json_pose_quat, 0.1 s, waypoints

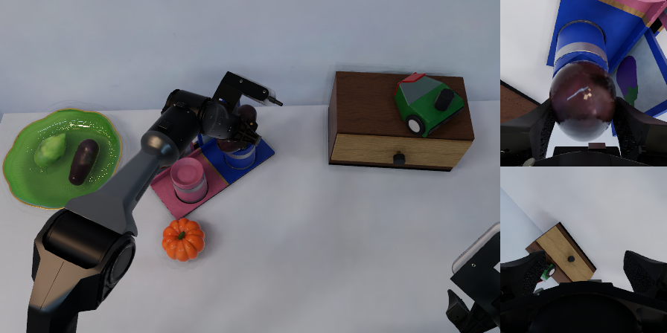R 192 -323 195, 66 -10 -75, -53 64 -56, 96. L 511 39 117, 44 -26 -86, 53 85 2, 57. Camera 3 2 855, 49 1 -87, -1 -100 -2
{"right": {"position": [0.192, -0.323, 0.195], "rotation": [0.300, -0.378, 0.854, -0.193], "gripper": 0.096}, "left": {"position": [0.511, 0.039, 0.117], "rotation": [0.260, 0.268, 0.925, -0.067], "gripper": 0.057}}

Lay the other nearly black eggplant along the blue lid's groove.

{"right": {"position": [0.192, -0.323, 0.196], "rotation": [0.298, -0.379, 0.855, -0.192], "gripper": 0.097}, "left": {"position": [0.509, 0.039, 0.105], "rotation": [0.250, 0.269, 0.928, -0.064], "gripper": 0.090}}
